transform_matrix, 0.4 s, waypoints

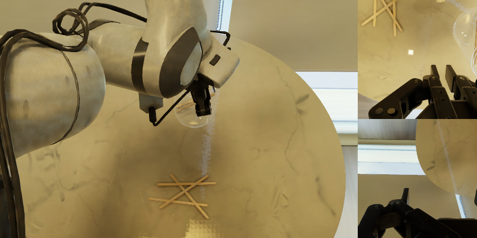R 342 -362 376, 45 1 -89, -1 100 1, 88. L 481 -55 187, 1 -21 -98, 99 11 -1, 17. Camera -3 -2 958, 51 0 -86, 0 -100 0
right matrix: -0.891 -0.010 0.454 0.342 -0.007 1.000 0.009 -0.362 -0.454 0.005 -0.891 0.376; gripper: 0.088
left matrix: -0.112 0.994 0.010 0.481 0.972 0.112 -0.206 -0.055 -0.206 -0.014 -0.978 0.187; gripper: 0.017

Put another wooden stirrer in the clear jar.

left matrix: -0.349 0.936 -0.039 0.434 0.930 0.351 0.111 -0.055 0.117 0.003 -0.993 0.147
